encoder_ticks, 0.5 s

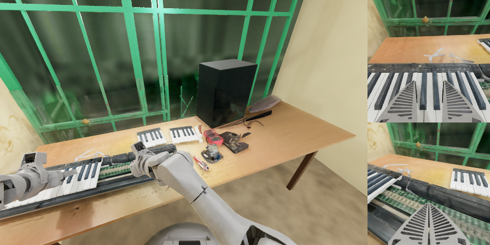R joints -58 9 -45 -97 9 -59 -9, 386 262 79, 60 52 -61, 66 -75 0, 0. L joints 106 39 -38 -122 -65 54 20, 313 545 92, 70 21 -68, 28 -96 0, 64. Base. Camera -115 24 638, 84 0 -55, -1 -100 0
1393,2147,1540,941,2146,1376,1946,0,3254,2492,1613,659,1308,2659,2277,64,0,0,2048

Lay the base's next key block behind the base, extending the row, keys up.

1404,2137,1531,951,2177,1387,1927,0,3251,2489,1620,662,1312,2652,2278,0,0,0,2048
